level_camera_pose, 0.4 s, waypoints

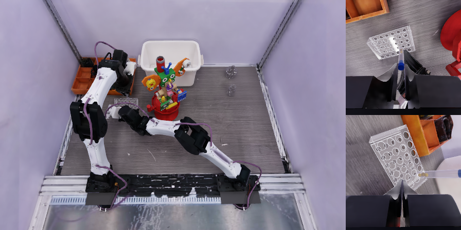R -234 921 560, -50 42 76, 39 -67 63, 0. L -233 819 592, 8 94 33, 97 0 -24, 11. Camera 968, 0 87 49, 100 0 0
R441730390450542576539433563000 L442705398508594533597500476011

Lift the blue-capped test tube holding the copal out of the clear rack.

R440719389448535578545433560000 L442705398508594533597500476000
